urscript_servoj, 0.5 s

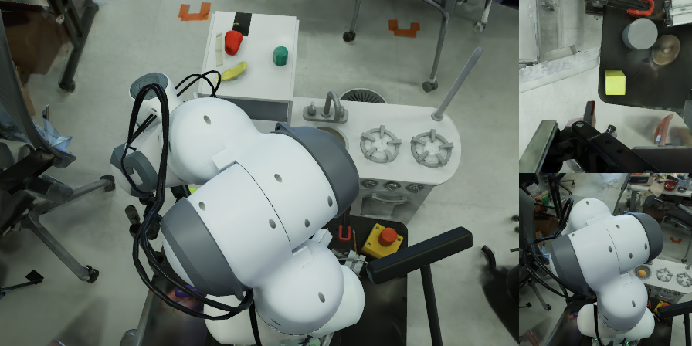R joints 19 -7 24 -154 -1 143 -54, 296 258 62, 0 -9 -100, -99 -13 1, 83. Camera -190 7 1106, 45 8 -89, 17 -98 0
servoj([0.3350, -0.1307, 0.4157, -2.6880, -0.0121, 2.4994, -0.9355])
rq_move(15)

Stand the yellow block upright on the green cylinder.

servoj([0.3119, 0.0025, 0.4234, -2.6529, -0.1326, 2.5954, -0.8548])
rq_move(16)
